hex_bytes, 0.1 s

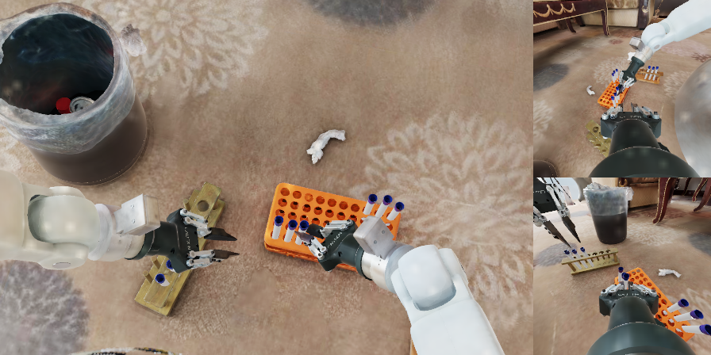R 60 1120 359, -58 67 45, 65 4 76, 12. L -54 1006 297, 70 71 12, 16 1 -99, 24. Camera 1212, 0 92 38, 100 0 0

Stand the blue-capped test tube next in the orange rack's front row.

7F58068177FE7F87F6FFF800800800800800800C0A
